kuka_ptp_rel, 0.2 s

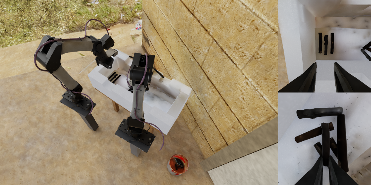R joints 19 118 62 -39 -12 -107, 282 -77 418, -15 17 -98, 81 58 -2, 9. L joints -11 82 51 -46 -1 -5, 276 159 547, 24 -3 -97, -10 -100 1, 30. Camera -252 -374 1401, 45 26 -85, 50 -87 0

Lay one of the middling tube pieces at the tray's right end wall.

R: PTP_REL {A1 -0.31, A2 -4.55, A3 -0.08, A4 -3.66, A5 0.62, A6 4.29}
R: GRIP(6.5)
L: GRIP(30.2)
